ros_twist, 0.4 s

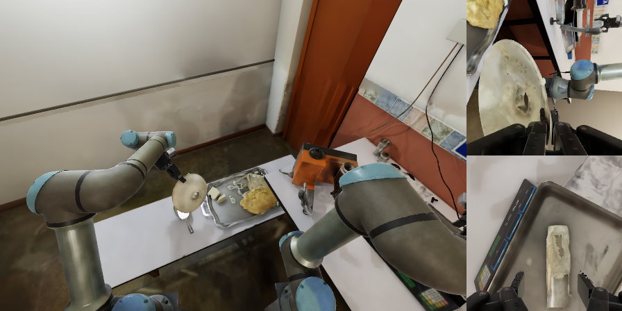R 155 -841 433, 0 0 -100, 73 -69 0, 64. L 511 184 368, -62 -71 -34, -22 -25 94, 6. Camera -48 -41 1173, 65 -3 -76, -7 -100 -2

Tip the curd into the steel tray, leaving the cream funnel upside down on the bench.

right_twist: {linear: {x: 0.000, y: 0.000, z: 0.000}, angular: {x: 0.00, y: 0.00, z: 0.00}}
right_gripper: {position: 0.063}
left_twist: {linear: {x: -0.010, y: 0.033, z: 0.017}, angular: {x: -0.02, y: 0.02, z: 0.01}}
left_gripper: {position: 0.000}
